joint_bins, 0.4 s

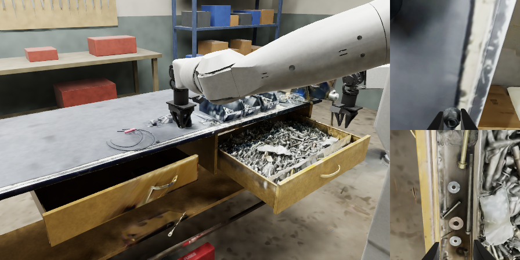R joints -9 -63 33 110 28 -33 79, 429 -340 -13, 0 1 -100, 100 1 0, 27. L joints 62 41 -70 -61 -14 27 79, 719 329 45, 0 0 -100, -99 -17 0, 14. Camera -175 888 479, 75 -52 -40, -57 -82 0

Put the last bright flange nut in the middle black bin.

128 128 128 128 128 128 128 75 134 126 129 118 128 137 135 21
